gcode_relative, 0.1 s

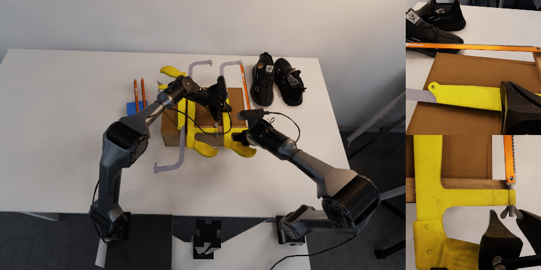R 283 -175 131, 38 -14 -91, 2 -99 16, 33. L 394 -87 148, 9 -75 -66, -99 -12 0, 0. Camera -105 16 886, 46 -1 -89, 2 -100 2

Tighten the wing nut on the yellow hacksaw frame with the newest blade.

T1 G91 G1 X0.0 Y0.0 Z0.0 A0.1 B-0.1 C0.0 S31.4
